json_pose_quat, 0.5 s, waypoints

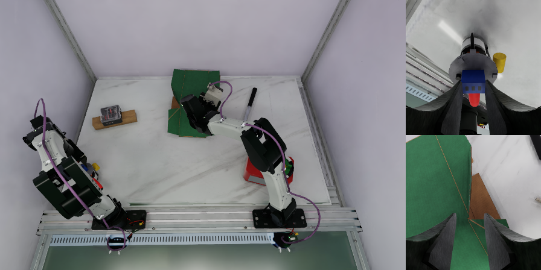R 469 -42 131, 88 -33 -33, -42 -88 -23, 39. L 181 462 117, 12 14 -98, 72 -69 -1, 30. Camera -184 -6 960, 51 -1 -86, -1 -100 0
{"right": {"position": [0.469, -0.042, 0.131], "rotation": [0.034, 0.779, -0.244, 0.577], "gripper": 0.039}, "left": {"position": [0.181, 0.462, 0.117], "rotation": [0.042, -0.916, -0.391, -0.083], "gripper": 0.030}}

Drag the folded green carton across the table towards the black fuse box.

{"right": {"position": [0.468, -0.043, 0.129], "rotation": [0.038, 0.780, -0.244, 0.575], "gripper": 0.040}, "left": {"position": [0.183, 0.463, 0.097], "rotation": [0.037, -0.920, -0.379, -0.092], "gripper": 0.000}}
